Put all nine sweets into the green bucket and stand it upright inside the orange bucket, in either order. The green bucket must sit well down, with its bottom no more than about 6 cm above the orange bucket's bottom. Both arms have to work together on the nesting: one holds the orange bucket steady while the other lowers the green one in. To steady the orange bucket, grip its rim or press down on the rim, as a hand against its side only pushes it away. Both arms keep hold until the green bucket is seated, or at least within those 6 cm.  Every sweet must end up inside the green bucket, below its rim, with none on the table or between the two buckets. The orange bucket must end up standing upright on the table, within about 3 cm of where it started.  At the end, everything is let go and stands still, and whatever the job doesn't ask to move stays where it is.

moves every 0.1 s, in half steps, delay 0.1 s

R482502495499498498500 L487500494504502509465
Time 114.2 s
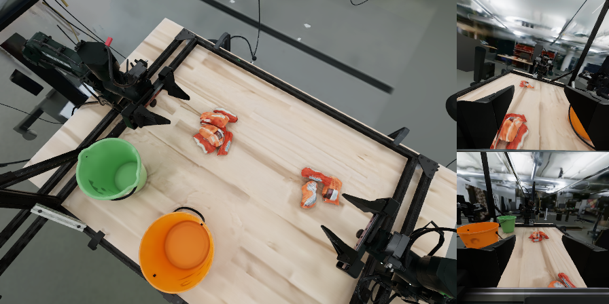C573 R554623256421500562562496579080 L471620313590498457458477412080

R465502490497494495500 L472500490506502520465
R447502482496490493500 L457500486510504529477
R436504480494488492500 L450502483512504536494
R431500476494488492500 L447508482516504538500
R432500478494488492500 L447510482516504538500
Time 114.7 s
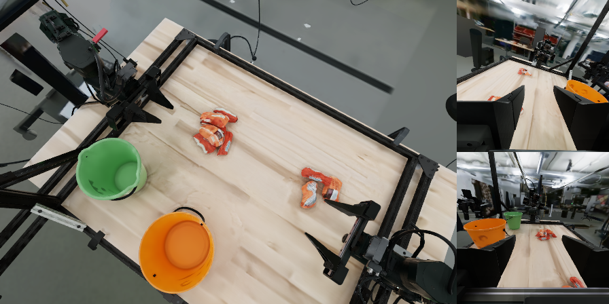C573 R542625252417508555555495583080 L460621309586525455461474412044

R432502478496488493500 L442512481514504536500
R433504479496488493500 L438512479513504534500
R431500476496486493500 L435516478511504531500
R432504478496486493500 L435518478510502529500
R431502476497486495500 L438518479511504527500
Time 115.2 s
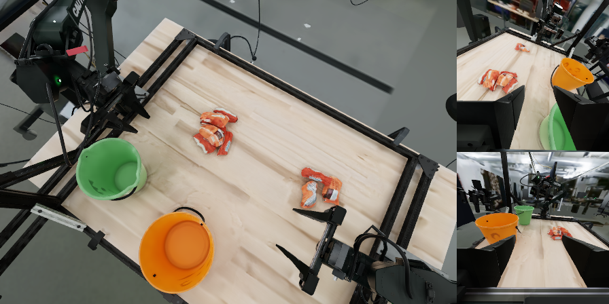C573 R525628246413518546545494589080 L444625303572553455465473410044

R431500476497486495500 L446514483509504525500
R431500476497486495500 L457514486510504522500
R432500478497486495500 L463512488509504521500
R431500476497484495500 L473510492507502517500
R431498476496484498500 L477508494504502514500
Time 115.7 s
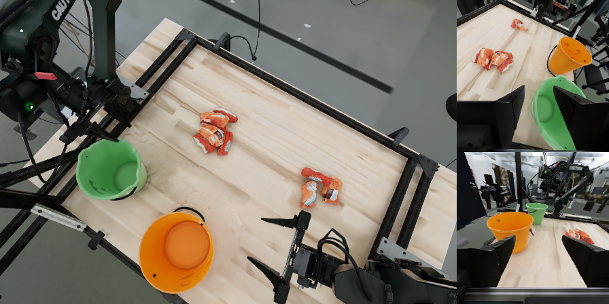C573 R509629240409523534534495594080 L434628300559569458467473409044

R433500475496484498500 L482508495505502511500
R434500477496486498500 L485504496504502509500
R457496486497492499500 L492502498
R463496488497490499500 L496502501
R462498487499490498500
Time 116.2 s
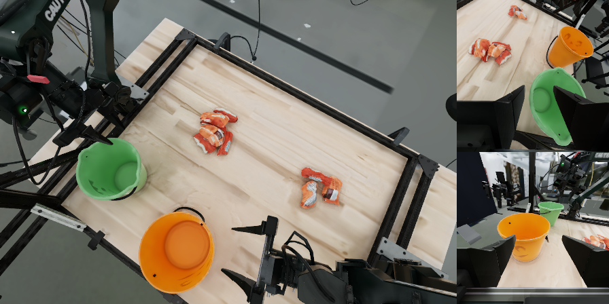C573 R496630236407527524524497597080 L431629299554573459468473409044

R466498489500490500500
R472496487498492501500
R474498493498492501500
R477494491498492501500
R481496493500494500500
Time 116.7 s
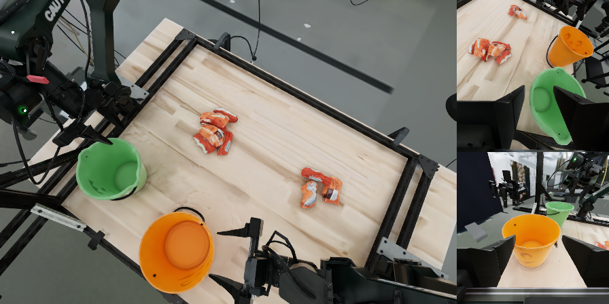C573 R489631233405528516516499599080 L431629299554573459468473409044

R485496496500496500500
R485498496500496500500
R489498498
R489498495498496501500
R491496497
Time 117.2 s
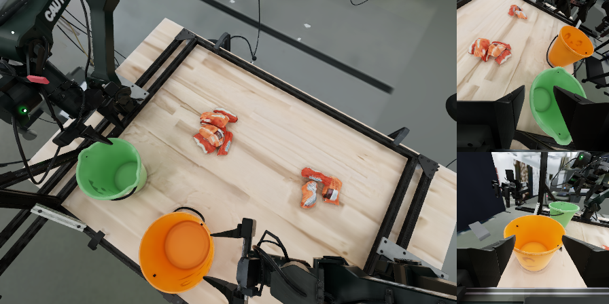C573 R486631232405528514514499599080 L431629299554574459468473409044

R488498496500496500500
R492496498
R496496498
hold
hold
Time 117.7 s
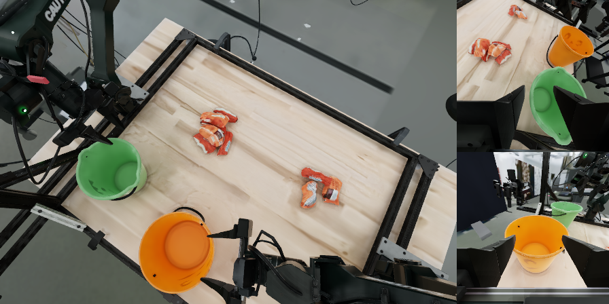C573 R485631231405528512512499599080 L431629299554574459468473409044

R497496499
R497496499
R497496499
R497496499
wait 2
R500514500 L501514502
R499524498 L499530503
R499528498 L499540503
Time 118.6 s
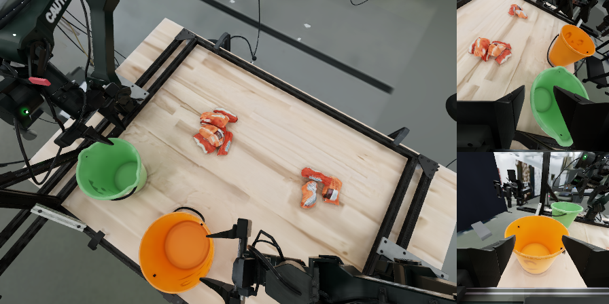C573 R484633231405528512512499599080 L431632299555574461468475409044

R498526501 L500538500
R500518500 L500526500
R501514502 L501520497
R500512500 L499518496
R498510501 L499518496
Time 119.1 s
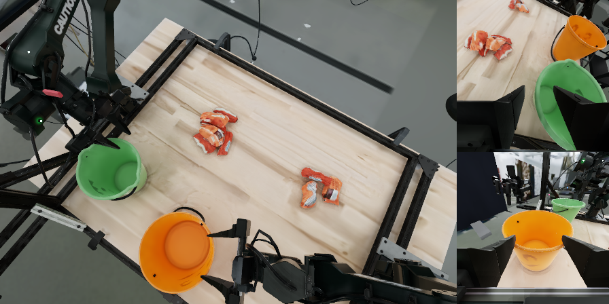C573 R484638231405528512512499599080 L431639299555574461469475408044

R500510500 L501514497
R500510500 L501512497
R502512499 L501510497
R502508499 L501508497
R502510499 L501508497
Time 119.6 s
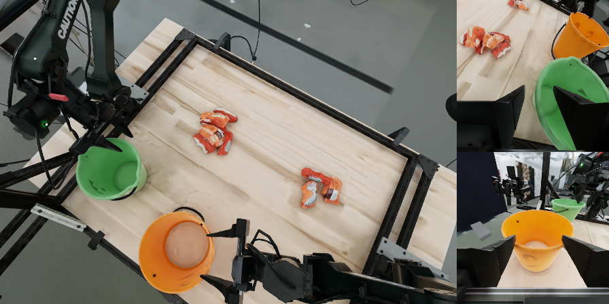C573 R484638231404526512512499599080 L431642298555574460469474409044

R502508499 L499510498
R503508501 L499508498
R502508499 L499504498500500500460
R502508499 L500502500500500500460
R502508499 L500502500500500500469
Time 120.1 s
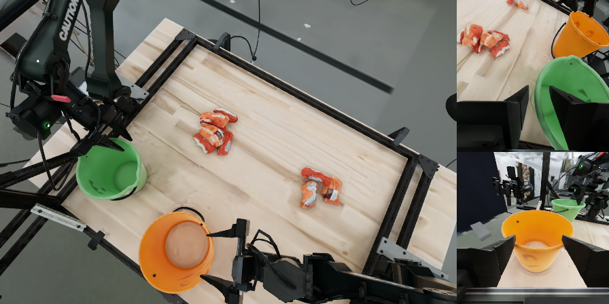C573 R484638231404526512512499599080 L431643298555573460468473409014

R502508499 L500502500500500500487
R502508499 L498502501500500500487
R501508502 L501500502502500499487
R502506499
R503508501
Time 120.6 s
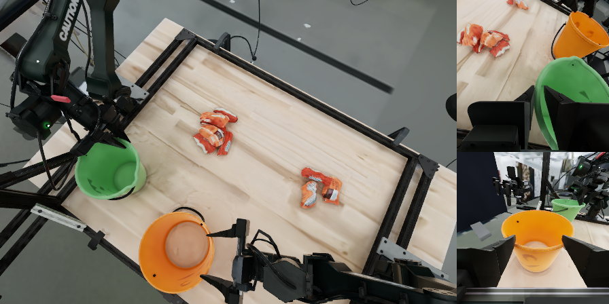C573 R484638231404526512512499599080 L431643298555573460469473409013

R502508499
R502508499
R502508499
R502508499
R502508499
R502506499
R503506501 L504472495
R502506499 L511442491500496500490
R502508499 L513408484498494501490
R502508499 L517394482498492501490
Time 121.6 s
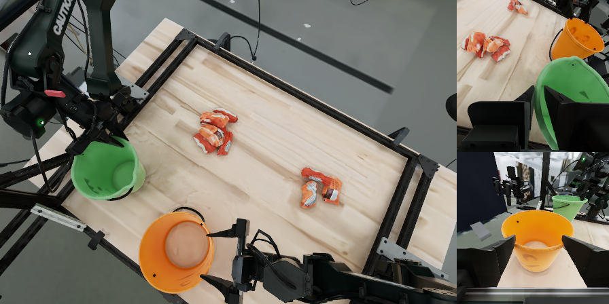C573 R484638231404526512512499599080 L433633296556573461471473408013

R502508499 L524390474498492501490
R503508501 L531392470500492500490
R501506502 L542406458499492498490
R503510501 L548414446499492498490
R503510501 L548440446
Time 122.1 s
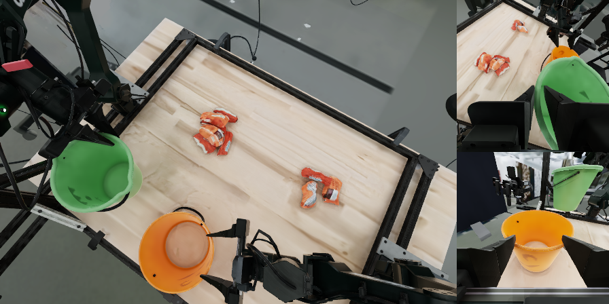C573 R484638231404526512512499599080 L442608287559574466477475406013

R502506499 L543456450500496500490
R502506499 L543474452500496500490
R502510499 L544480451500496500490
R502508499 L546486450498494501490
R502506499 L547490447
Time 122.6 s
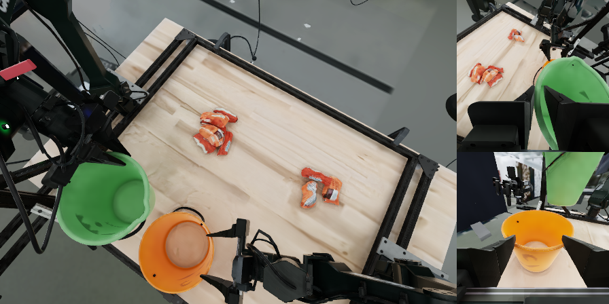C573 R484638231404526512512499599080 L453602274560574469481476405013

R502508499 L547496447500496500490
R502510499 L545498448499496498490
R503508501 L545498448499496498490
R503506501 L544498451498496501490
R503508501 L528498469
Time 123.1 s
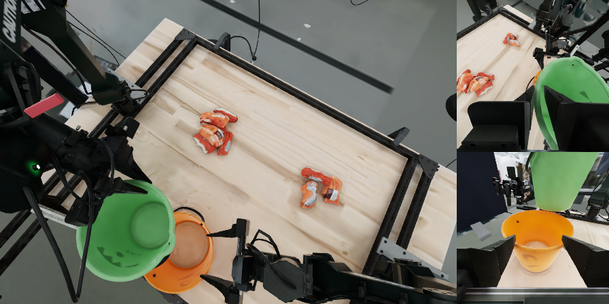C573 R484638231404526512512499599080 L465602261561574471485475404013

R502508499 L524498474500496500490
R502508499 L524496472
R502506499 L522498476
R503508501 L518498481499498498490
R502508499 L514498481
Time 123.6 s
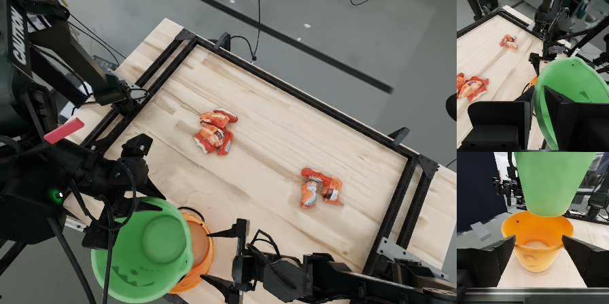C573 R484638231404526512512499599080 L470602255561574472487475404013

R503508501 L513498484
R502508499 L509500492
R502508499 L507498493500498500490
R502508499 L506498491
R502506499 L509498492
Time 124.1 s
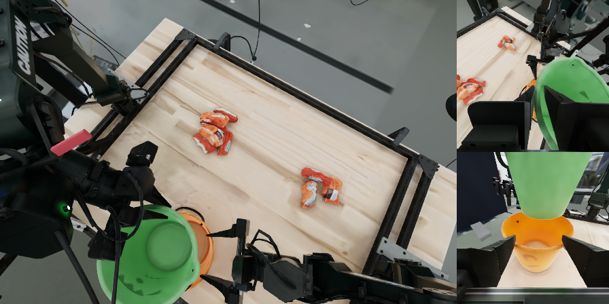C573 R484638231404526512512499599080 L472602252562574473487475404013

R503508501 L507500493
R502508499 L507500493
R502506499 L506498491498498501490
R503508501 L506498494
R503510501 L505500497
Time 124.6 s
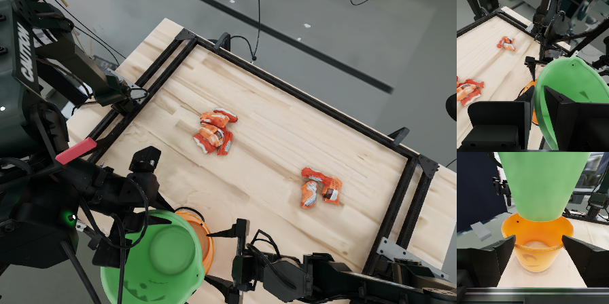C573 R484638231404526512512499599080 L474602251562574473488475404013

R502508499
R502508499
R502506499
R502506499
R503510501
R502506499
R502508499
R502506499 L499518498
R503508501 L497536495497500499490
R503508501 L497558495496500501490
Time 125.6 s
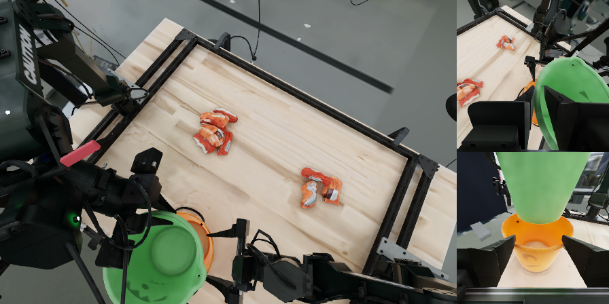C573 R484638231404526512512499599080 L474605250561574473489474404013

R502508499 L498568497
R502508499 L500572500497500499490
R502506499 L500570500
R502508499 L501542502
R502508499 L500536500498500501490
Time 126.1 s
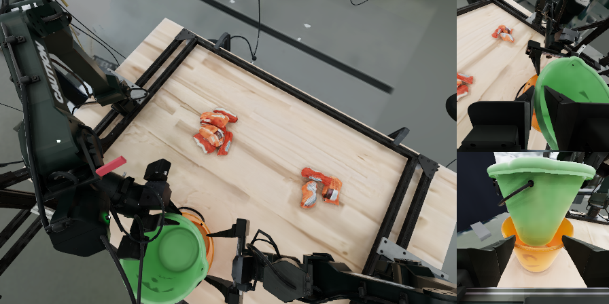C573 R484638231404526512512499599080 L474621250562573471489472405013

R503508501 L500538500
R502510499 L501538502497500499490
R502508499 L500530500
R502506499 L500526500498500501490
R503508501 L500522500
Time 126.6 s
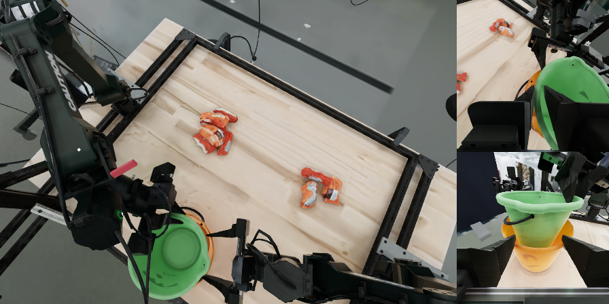C573 R484638231404526512512499599080 L474629250562573470489470405013

R503508501 L498514501
R502510499 L500514500
R502506499 L500512500
R503508501 L500512500497500499490
R503506501 L501510502
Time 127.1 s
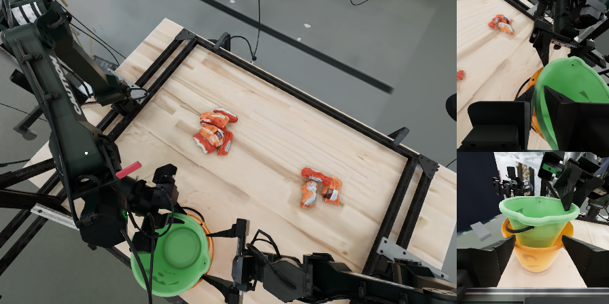C573 R484638231404526512512499599080 L474633250561573469489470405013

R503510501 L501510502
R502508499 L500510500
R503506501 L500510500
R502508499 L500506500
R503510501
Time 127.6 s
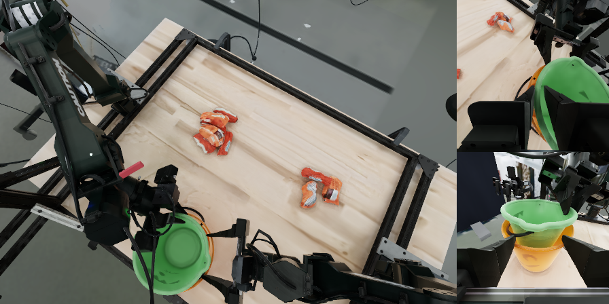C573 R484638231404526512512499599080 L474635250561573469489469406013

R502506499
R503508501
R502508499
R503510501
R503506501
R502510499
R502508499
R503502498 L500502500
R507500500 L497504499
R519498497 L498508501
R528498498 L500510500
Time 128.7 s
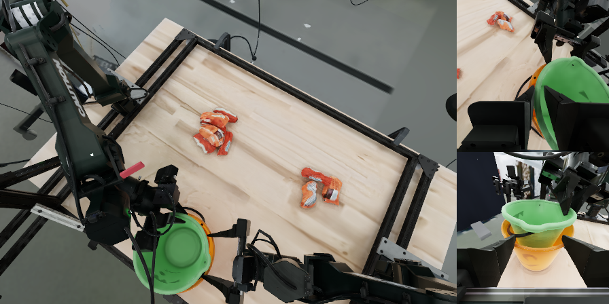C573 R485638231405527512512499599080 L474635251561573469489469406013

R523500499 L500506500
R516494499 L500504500
R513490498
R513488498 L500504500
R511492498 L502504499
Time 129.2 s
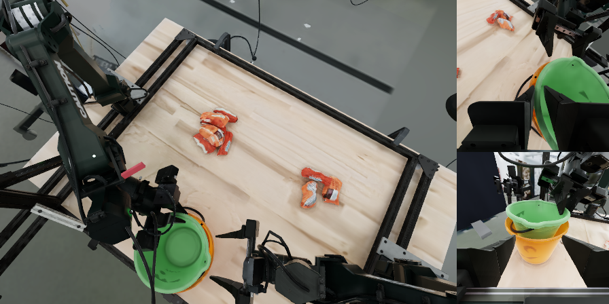C573 R490637231405528512512499599080 L474636251561573469489469406013

R511494498
R510494501 L500502500
R509496499
R507494500 L500502500
R506494498
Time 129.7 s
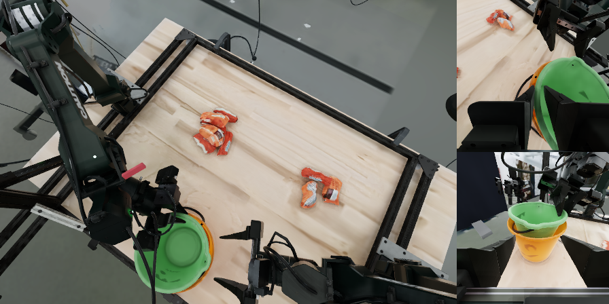C573 R492635230405528512512499599080 L474637250561573469489469406013

R504498499 L501502502500500500523
L497502499500500500523
L500502500500500500519
hold
hold
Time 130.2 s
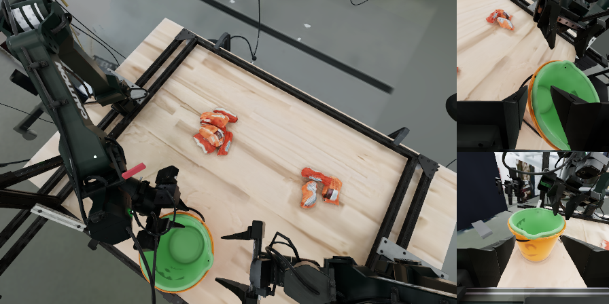C573 R492635230405528512512499599080 L474637250561573469489469406035

hold
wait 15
R514502510498500497482 L502476513500500500519
R529506522497500492482 L504456528500500500519
R545514532495502489489 L508460548502502499512
R553516537494502487500 L509476561503504498500
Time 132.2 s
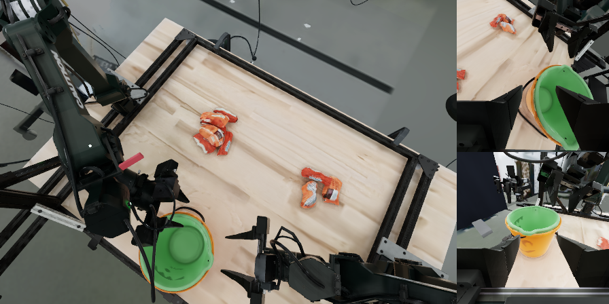C573 R497636234406532512513501599063 L474631255561572468489468406054

R558518541494504484500 L511492567504506499500
R557514539494504484500 L512496569503506498500
R558516536494504484500 L511502570503506498500
R558518536496504486500 L512504569503506498500
R557520539496504486500 L512510569503506498500
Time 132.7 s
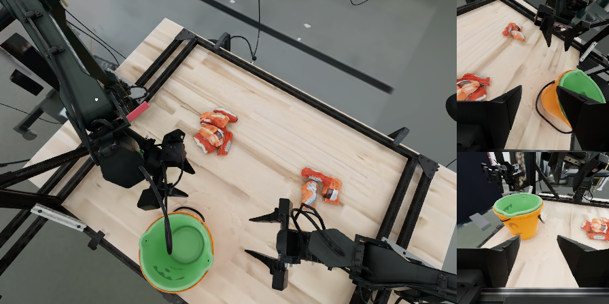C573 R512639244411544513517504598063 L477629273561572467483471406054

R556520537496504486500 L512512569503506498500
R556520537496504486500 L511516567503506498500
R556520537496504486500 L511516567503506498500
R556520537494504484500 L510522565503506498500
R558522536494504484500 L512522564503506498500
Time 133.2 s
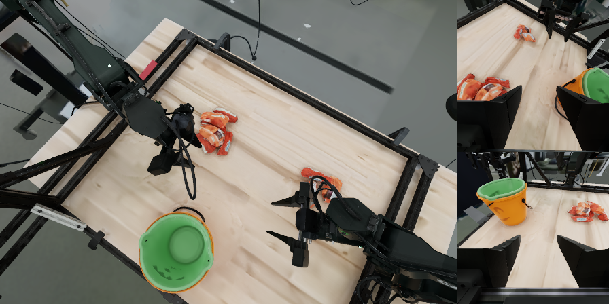C573 R526644254418555515522506597063 L480633290560572466479474406054

R556524537496504486500 L509530564504506499500
R556522537498504487500 L511532563503506498500
R554520538498506487500 L509536561503506498500
R557522539496506486500 L511536560505506497500
R554524538496506486500 L510536558505506497500
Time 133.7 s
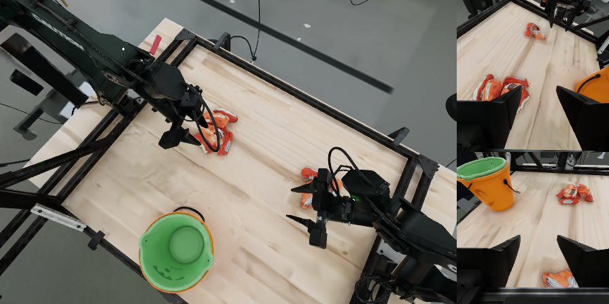C573 R540649263426565516527507596063 L483641306560572465474477406054

R556526537496506486500 L510538558503506498500
R556526537497506485500 L509542557503506498500
R556526537497506485500 L511544555503506498500
R552528535496504486500 L508540552503506498500
R552524535497506488500 L507536546503506498500
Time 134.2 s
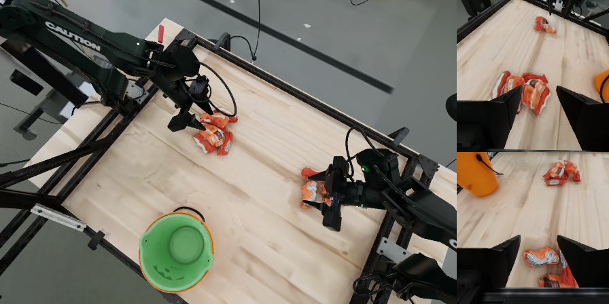C573 R554656272435574517532507594063 L485651320559572464469479407054

R532514522497504492500 L503522527
R528514517497504492500 L503516519
R531514521499504491500 L503516519500502500500
R528512520499504491500 L502514518
R522510514498502494500 L502512513503504501500
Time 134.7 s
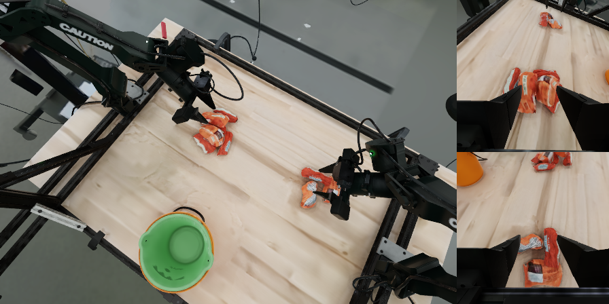C573 R563659277441579517536506593063 L486655326559572463466481408054

R519510514498504494500 L502510513
R517510511498504494500 L501510512
R509504506 L502506506
R508504504499502496500 L502504506
R509504506 L502504506500502500500
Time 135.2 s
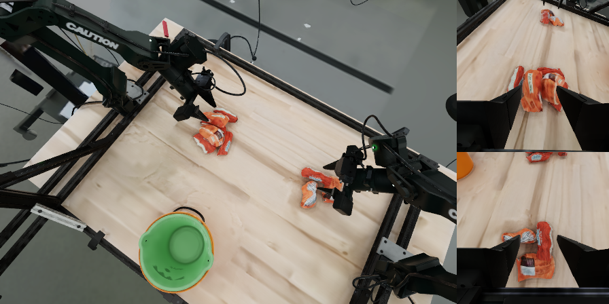C573 R566661280445581518538506592063 L486657328558572463465481408054

R509504506 L502504506
R506504506499500498500 L501504504
R505504504499502496500
R508504504
R508504504499502496500
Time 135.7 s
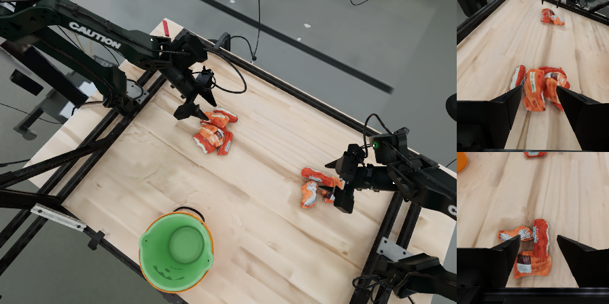C573 R568662281447583518539505592063 L486658329558572462464481409054

R504502502
hold
hold
hold
R501514502498504501492 L499512503502492499500
R503530505498506501492 L501526504502484499500
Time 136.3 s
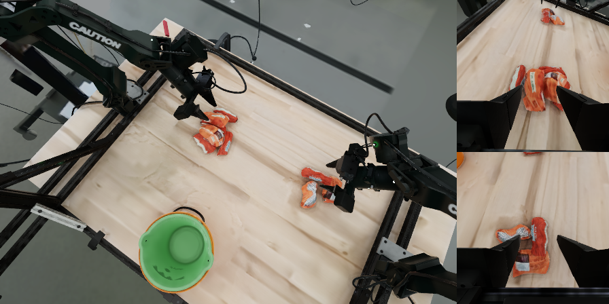C573 R569663281448584518540505592060 L486658329559572463464481408054

R502534503500504500495 L499532503500488500500
R501530502 L499526503
R500524500500502500500 L500520500500498500500
R502514499 L500512500
R500510500 L500510500
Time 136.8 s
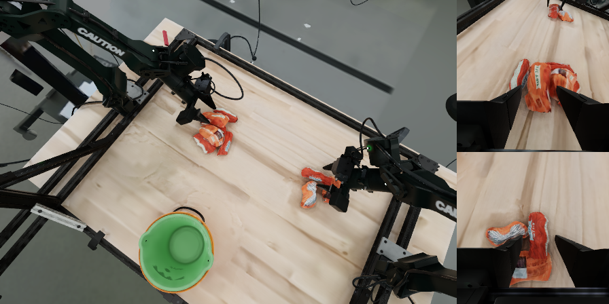C573 R569669282449583520543505590055 L486664330561572467471482406054

R501512497 L500510500
R501514497 L500512500
R500512500 L500510500
R501512497 L498510501
R501512497 L497512499
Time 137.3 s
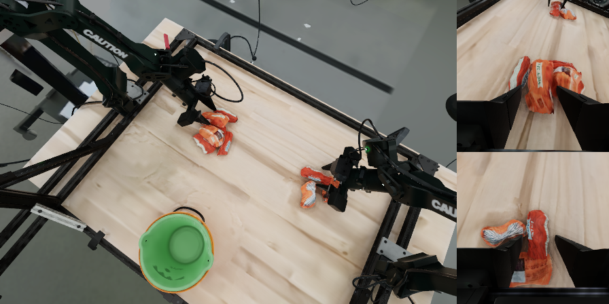C573 R569671282448583521543504590055 L486667330561572468472482406054

R501514497 L500508500
R500506500500500500460 L500506500500500500460
R500502500500500500460 L500502500500500500460
R499502498500502500460 L499500498500502500460
R501502497500500500468 L500502500500500500460
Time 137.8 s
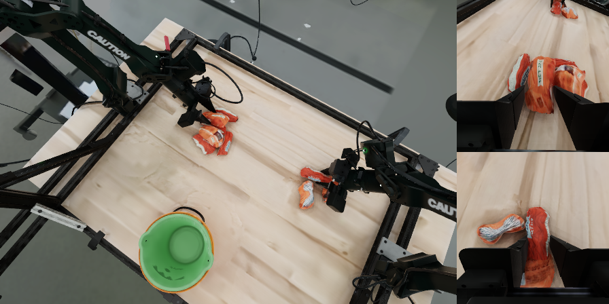C573 R569673282448583520543505590033 L486668330561572467471482406044

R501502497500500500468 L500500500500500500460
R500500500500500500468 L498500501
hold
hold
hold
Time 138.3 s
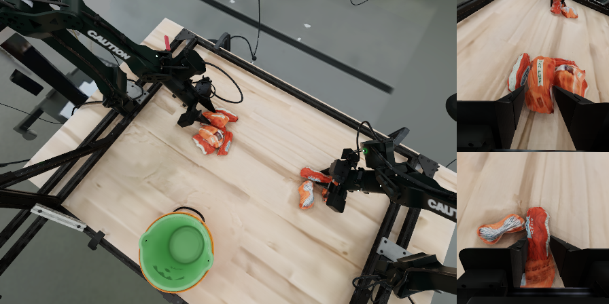C573 R569673282448583520543505590033 L486668330561572467471482406044

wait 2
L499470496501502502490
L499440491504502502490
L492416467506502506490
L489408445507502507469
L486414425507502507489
